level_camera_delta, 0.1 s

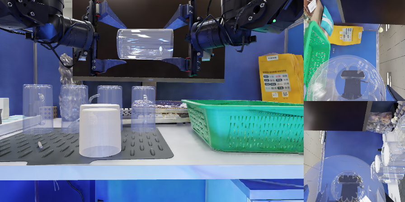R 33 -125 486, -76 2 65, 1 100 -3, 75. L -75 -123 483, 76 2 65, 0 -100 3, 87. Camera 119, 0 4 100, 100 -1 0

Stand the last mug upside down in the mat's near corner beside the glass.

R500500500501500500482 L502498503500500500465
